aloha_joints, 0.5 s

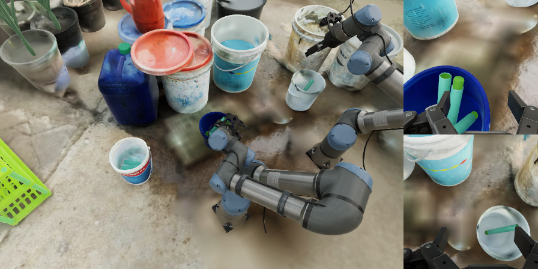R joints -72 -53 -112 -77 83 15, 369 -355 436, 48 2 -88, 2 -100 -1, 87. L joints -64 -47 -154 -58 45 89, 327 109 182, 43 -58 -69, -88 -44 -18, 75. Camera -205 583 1249, 46 -26 -85, -50 -87 0
[-1.111, -0.814, -2.695, -1.014, 0.780, 1.548, 0.86, -1.249, -0.929, -1.949, -1.351, 1.446, 0.263, 0.99]

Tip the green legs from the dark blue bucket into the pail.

[-1.117, -0.889, -2.765, -0.865, 0.786, 1.542, 0.45, -1.249, -0.929, -1.949, -1.351, 1.446, 0.263, 0.99]
